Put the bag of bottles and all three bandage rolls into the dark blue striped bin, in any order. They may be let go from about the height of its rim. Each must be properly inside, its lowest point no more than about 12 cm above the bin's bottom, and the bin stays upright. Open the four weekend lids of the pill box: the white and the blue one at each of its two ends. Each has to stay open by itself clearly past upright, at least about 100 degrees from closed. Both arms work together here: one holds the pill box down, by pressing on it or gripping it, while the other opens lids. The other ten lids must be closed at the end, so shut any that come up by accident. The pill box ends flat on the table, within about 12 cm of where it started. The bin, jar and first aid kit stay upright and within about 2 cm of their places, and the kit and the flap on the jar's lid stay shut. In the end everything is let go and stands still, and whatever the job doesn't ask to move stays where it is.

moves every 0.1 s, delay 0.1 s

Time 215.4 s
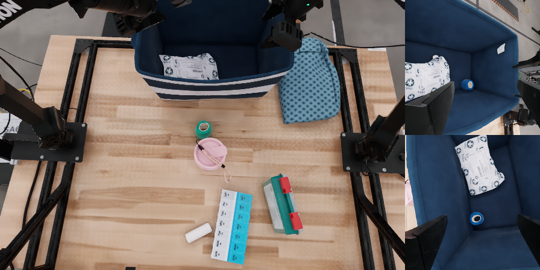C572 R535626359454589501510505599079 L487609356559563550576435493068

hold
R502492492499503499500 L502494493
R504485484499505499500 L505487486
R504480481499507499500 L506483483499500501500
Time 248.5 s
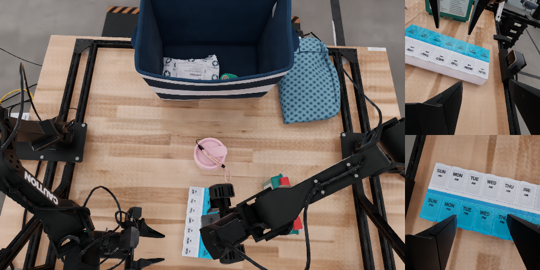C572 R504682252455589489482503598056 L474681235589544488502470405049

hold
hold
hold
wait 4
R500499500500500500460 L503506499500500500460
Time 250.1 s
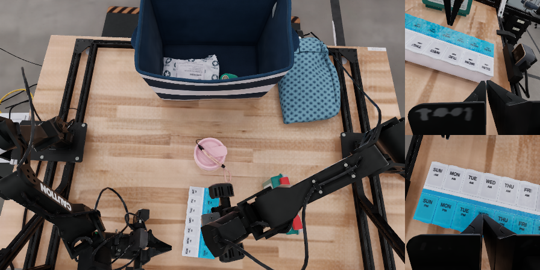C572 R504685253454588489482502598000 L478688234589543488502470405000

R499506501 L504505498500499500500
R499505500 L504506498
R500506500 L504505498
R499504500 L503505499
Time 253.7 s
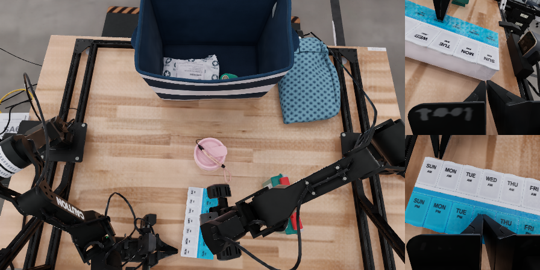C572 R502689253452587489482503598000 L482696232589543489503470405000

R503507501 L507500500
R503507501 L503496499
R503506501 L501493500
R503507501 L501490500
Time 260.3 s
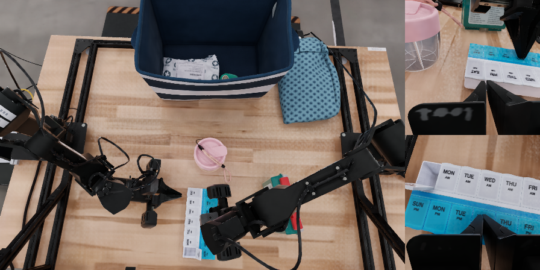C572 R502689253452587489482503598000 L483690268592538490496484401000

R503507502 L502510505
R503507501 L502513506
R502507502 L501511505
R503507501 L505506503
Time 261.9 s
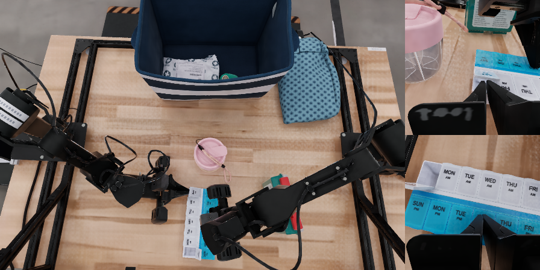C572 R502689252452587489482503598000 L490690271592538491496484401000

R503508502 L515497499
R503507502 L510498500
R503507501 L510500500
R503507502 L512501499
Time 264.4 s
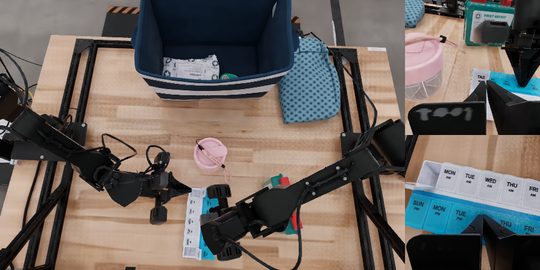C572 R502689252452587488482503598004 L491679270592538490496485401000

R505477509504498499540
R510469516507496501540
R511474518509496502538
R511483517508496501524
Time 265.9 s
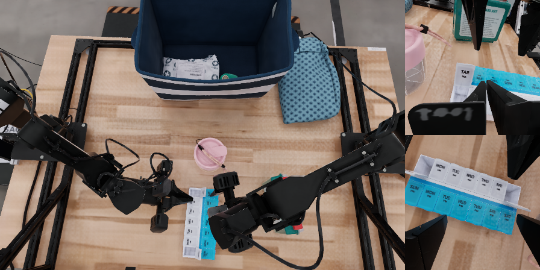C572 R507677260454589497476491597079 L492683261590539481491475404000

L500512474493505503500
L500503495
hold
hold
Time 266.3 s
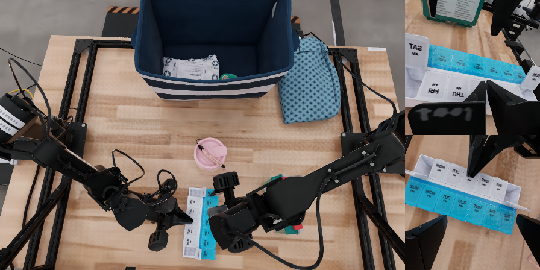C572 R507677260454589497476491597079 L491688251587541472486466407000

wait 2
R501501501501499500500
R500503504507495502500
R500505509514492503500
R500506513521488505500
R501507517527486505500
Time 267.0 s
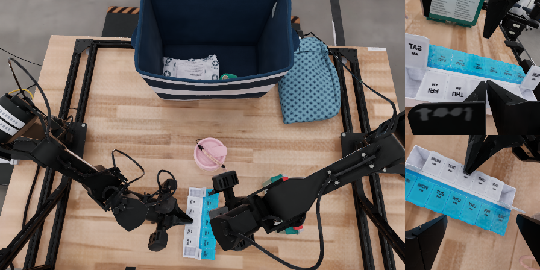C572 R507679262452587504469478592079 L491688251587541472486466407000

R502507519530485504500
R502504520532485503500
R503503519532486501500
R504501517530488500500
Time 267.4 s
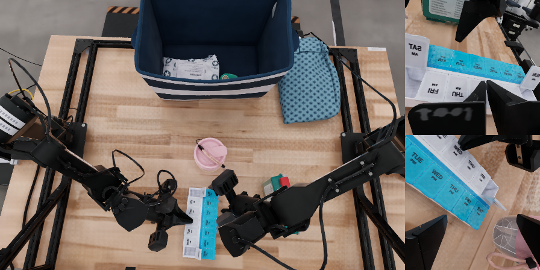C572 R508680268445579527452444567079 L491688251587540472486466407000

R505500514526490499500
R504499511520493499500
R502499506512495500500
R501500502505498500500
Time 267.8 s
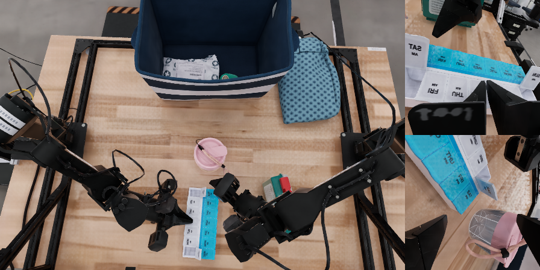C572 R510680273442569543442428538079 L491688251587540472486466407000

hold
hold
hold
hold
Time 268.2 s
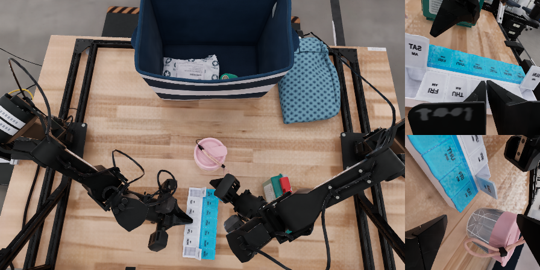C572 R510680273442568544442427536079 L491688251587541472486466407000

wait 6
R499501501 L501502500
R498502503 L500504499
R498503503 L500505500500501500500
R498503502 L500505500
R498502502 L500504500
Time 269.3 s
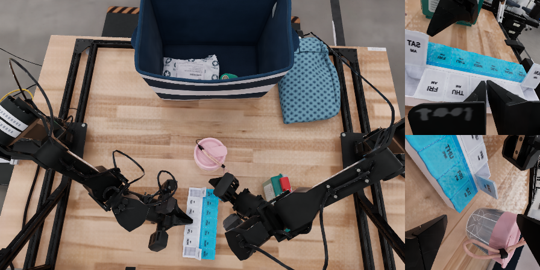C572 R509681274441568544442427536079 L491689250587540471485466407000

R499503502 L500504499500501500500
R499503502 L500503499
R499501501 L500503500
R499501501 L500504501
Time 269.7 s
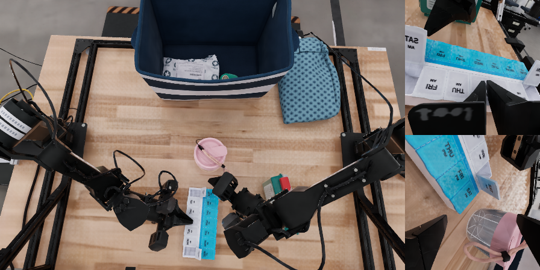C572 R509682275441568544442427536079 L491690250587540470484465407000

R498501501 L500503500
R499501501 L499503500
R499502501 L500503500
R498502501 L500504500
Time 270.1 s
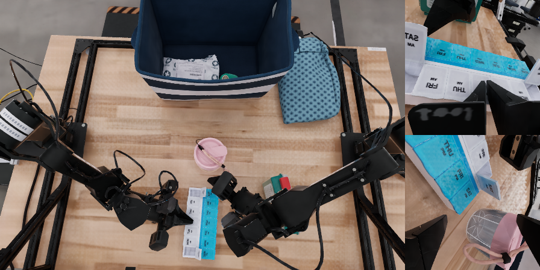C572 R508682275441568544442427536079 L491691250587540470484465408000

R499501501 L500504500
R499500501 L500504500
R499501502 L499505501
R498501501 L499505501
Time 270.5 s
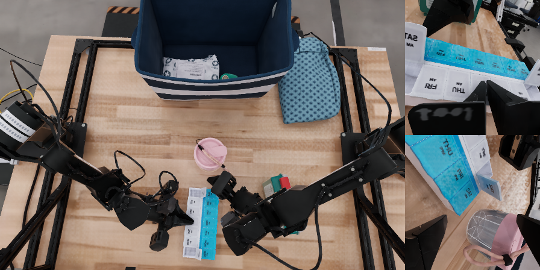C572 R508683275441568544442427536079 L492691250587539470484465408000

L498506500
L498505501
L498505501
L498505501
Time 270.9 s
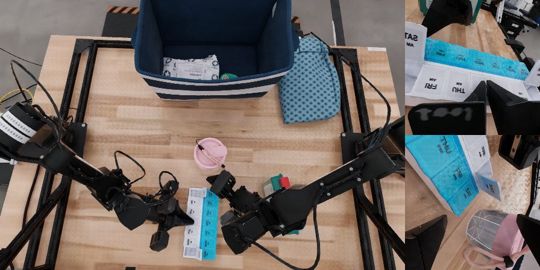C572 R508683276442568544442427536079 L492691250587538470484465408000

L498505501
L498505501
L498505501
L498505501
L498505501
R501500500 L498505501
R502501499 L498505501
R497501498 L498505501
R491501500 L498505501
R491501500 L499505501
R494500500 L498505501
R497496499 L498505501
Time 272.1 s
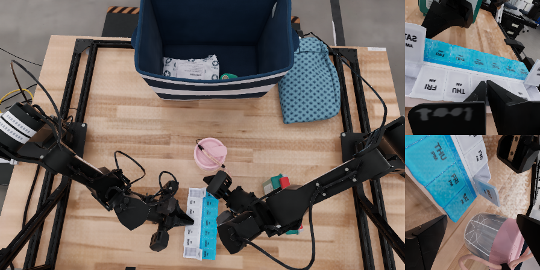C572 R505683276442568544442427536079 L492691250587538470484465408000

R499494500 L498505501
R499491500 L498505501
R500489500 L498505501
R497489500 L498505501
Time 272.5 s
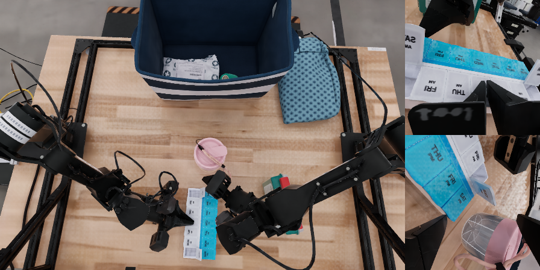C572 R505681276442568544442427536079 L492691250587538470484465408000

R494489500 L498505501
R491491500 L499504501
R489493501 L498505501
R487496501 L498504501
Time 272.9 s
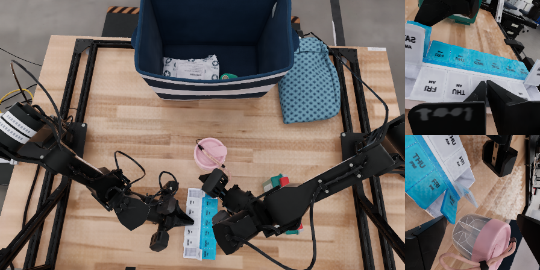C572 R502677276441568544442427536079 L492691250587538470484465408000

R486497501 L498505502
R490498500 L498505501
R490500500 L498504501
R488502500 L498505501
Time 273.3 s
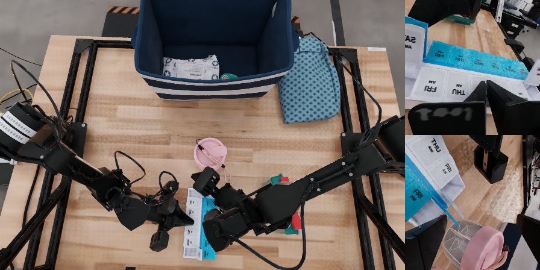C572 R497676276442568544442427537079 L492691250587538470484465408000

R491502500 L498505501
R497501500 L498504501
L498505501
R507494500 L499505501
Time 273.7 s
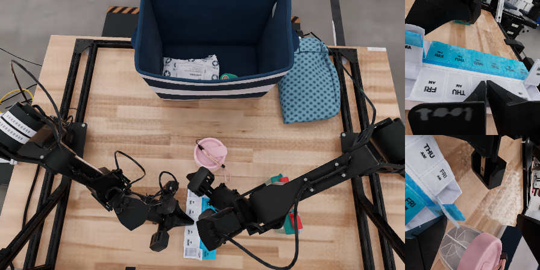C572 R495677276442568544442427536079 L492691250587538470484465408000

R513486499 L498505501
R518477498 L498504501
R520472498 L498504501
R513481499 L498505501
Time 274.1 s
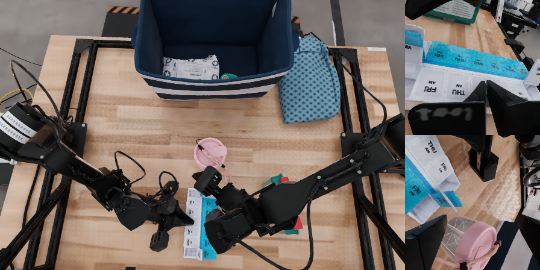C572 R500670276442569544442427536079 L492691250587538470484465408000

R505494500 L498505501
L498505501
L498505501
L498505501
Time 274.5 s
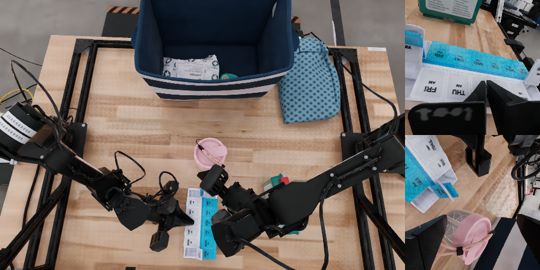C572 R502667276442568544442427536079 L492691250587538470484465408000

L498505501
L498505501
L498505501
L498505501
L498504502
R499502496500498499500 L498504501
R498508486499492498500 L498505501
R497514472498483496500 L498505501
R498519457498475495500 L498504501
R500521448498469495500 L498504501
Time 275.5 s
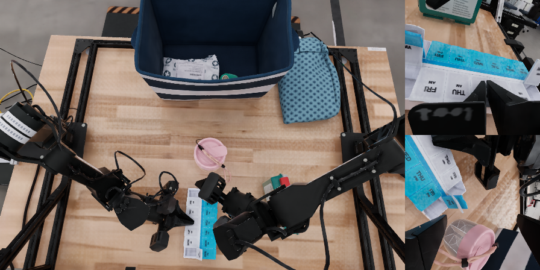C572 R501670269438571533435430529079 L492691250587538470484465408000

R503520442498464497500 L498505501
R506518439499462500500 L498505501
R510513439499461503500 L498505501
R513508445500464505500 L498504501
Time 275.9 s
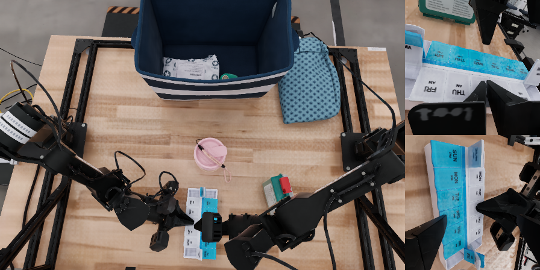C572 R502678246433574498426433496079 L492691250587538470484465408000

R514504454501469506500 L498504501
R513502465500476505500 L498505502
R509501479500485504500 L498505501
R503501492500494502500 L498505502
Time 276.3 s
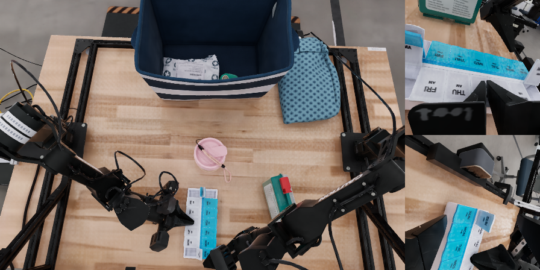C572 R506680229434569471438428469079 L492691250587538470484465408000

R501500497 L498505501
L498505502
L498505502
L498504501
L498505501
L498505501
L498505501
L498504501
L498505501
L498505501
L498505502
L498505501
L498505501
L498505501
L498505501
L498504501
R497505499 L498505501
R493509498 L498505501
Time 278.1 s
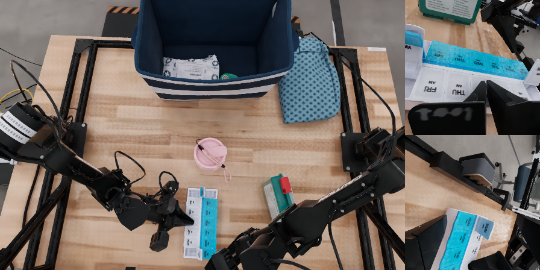C572 R507680228434569469440427467079 L492691250587538470484465408000

R491511497 L498505501
R494508498 L498505501
R493502499 L498505501
R491501499 L498505501
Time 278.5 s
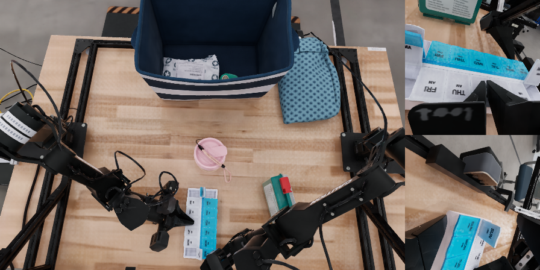C572 R504684228434569470439428467079 L492691250587538470484465408000

R491500500 L498505502
R494500500 L498504501
R497496500 L498505501
R499493500 L498505501
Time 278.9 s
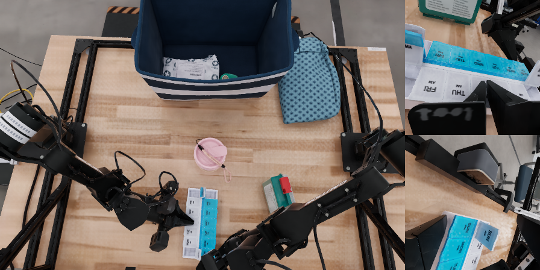C572 R501684227435569469439428467079 L492691250587538470484465408000

R499491501 L498504501
R499489500 L498505501
R497489500 L498505502
R494489501 L498505501
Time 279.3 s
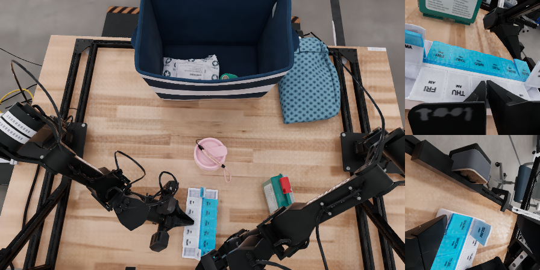C572 R501681227435569469439428467079 L492691250587538470484465408000

R490490501 L498505502
R489491500 L498505501
R487494500 L498505501
R486497500 L498505501
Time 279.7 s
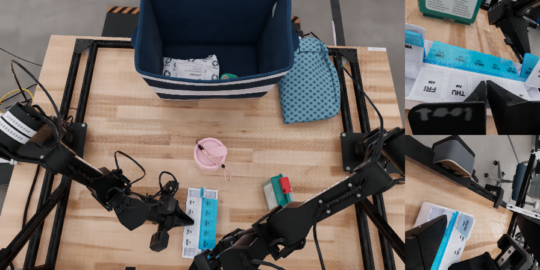C572 R497677228434569469439427467079 L492691250587538470484465408000

R491499500 L498505501
R491500500 L498505501
R489502500 L498505501
R491500499 L498505501
